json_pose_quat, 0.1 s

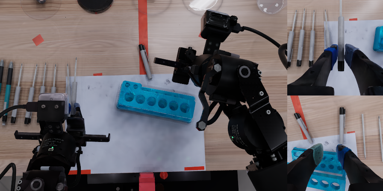R 294 -87 82, 30 14 -94, -19 -96 -20, 20. L 223 142 69, 70 -7 -71, -6 -100 3, 9. Camera 157 8 698, 13 -1 -99, -3 -100 0
{"right": {"position": [0.294, -0.087, 0.082], "rotation": [0.086, -0.980, 0.107, -0.144], "gripper": 0.020}, "left": {"position": [0.223, 0.142, 0.069], "rotation": [0.028, 0.926, -0.024, 0.377], "gripper": 0.009}}

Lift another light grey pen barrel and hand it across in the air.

{"right": {"position": [0.293, -0.090, 0.072], "rotation": [0.057, -0.983, 0.100, -0.142]}, "left": {"position": [0.221, 0.142, 0.054], "rotation": [0.013, 0.926, -0.012, 0.377], "gripper": 0.000}}
